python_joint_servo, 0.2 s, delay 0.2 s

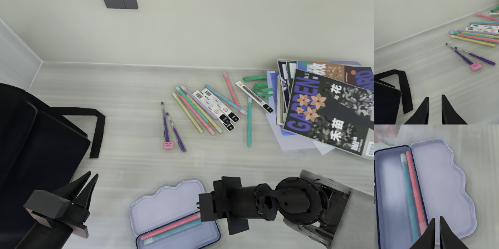R joints -30 -53 75 118 -18 -24 34, 314 6 83, -8 71 -70, 99 13 3, 5. L joints -45 53 -9 -134 26 11 -25, 349 241 159, 90 -20 -39, -29 -93 -21, 14. Camera 304 37 550, 41 3 -91, 6 -100 -1
right.servo_j([-0.532, -0.921, 1.305, 2.056, -0.311, -0.417, 0.587])
right.gripper.move(0.005)
left.servo_j([-0.791, 0.929, -0.152, -2.344, 0.459, 0.184, -0.445])
left.gripper.move(0.014)

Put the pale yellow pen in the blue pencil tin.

right.servo_j([-0.381, -0.857, 1.116, 2.013, -0.490, -0.596, 0.286])
right.gripper.move(0.024)
